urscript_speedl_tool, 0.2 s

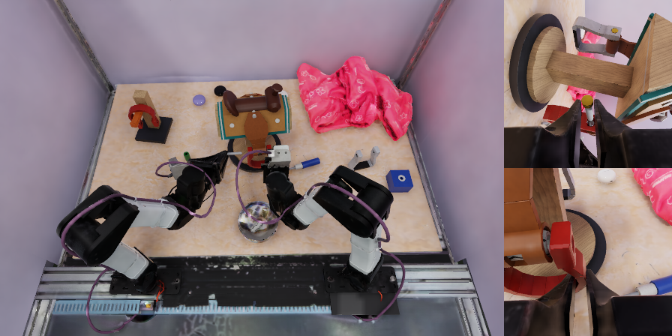R 40 868 515, -7 13 99, 100 2 7, 12. L -114 830 508, 19 26 95, -3 -96 27, 11. Camera 951, -3 87 49, 100 3 0

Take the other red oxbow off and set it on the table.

speedl(in_tool([0.008, 0.003, -0.097, 0.00, -0.02, -0.02]), a=5) # right
rq_move(255) # right
speedl(in_tool([0.000, -0.092, -0.072, 1.05, -0.22, 0.64]), a=5) # left
rq_move(255) # left
